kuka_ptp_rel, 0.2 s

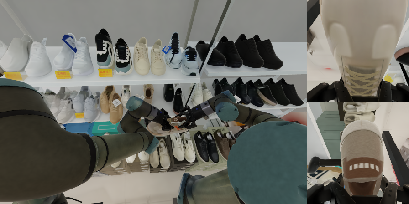R joints 60 -89 125 -101 -53 -127, 426 -209 178, 0 70 -72, -100 1 0, 71. L joints 42 -65 118 -182 -120 32, 422 -167 170, -1 -73 -68, 100 -1 0, 58. Camera 81 6 795, 64 -9 -76, -9 -100 4

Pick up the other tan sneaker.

R: PTP_REL {A1 -0.12, A2 0.05, A3 -0.03, A4 0.23, A5 0.08, A6 -0.21}
R: GRIP(29.9)
L: GRIP(17.5)
